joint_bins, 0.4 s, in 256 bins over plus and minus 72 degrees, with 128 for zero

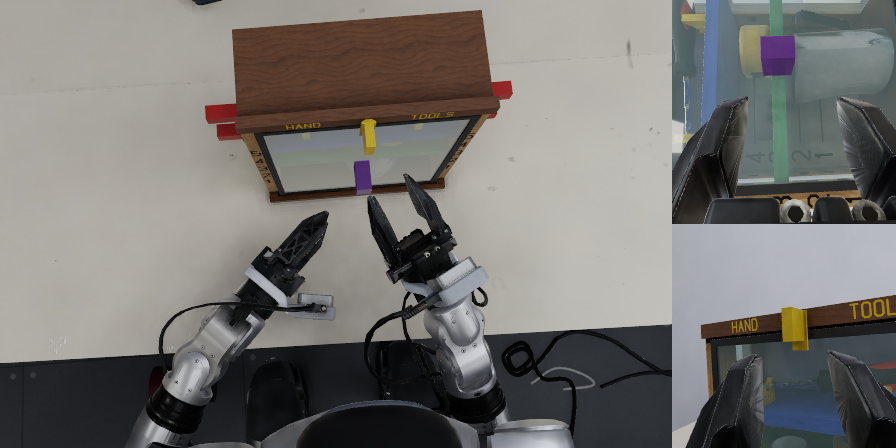R joints -2 0 19 -43 6 1 8, 261 -40 259, 76 37 53, 45 -89 -3, 38. L joints -3 38 -14 -35 58 -11 -12, 261 36 130, 72 -70 -2, -1 2 -100, 49. Camera 138 26 831, 17 -1 -99, -8 -100 0

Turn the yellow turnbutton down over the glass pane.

127 128 128 128 128 128 128 116 128 128 128 128 128 128 128 153
